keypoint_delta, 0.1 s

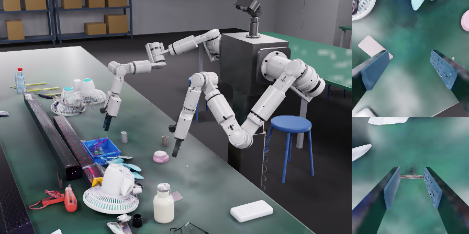R -377 818 2080, -29 95 -9, -34 -1 94, 34. L 2 723 1573, -26 96 5, 18 0 98, 63. Camera 880, 0 34 94, 100 0 0

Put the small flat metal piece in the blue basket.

R500486501499500501503501493 L500500500
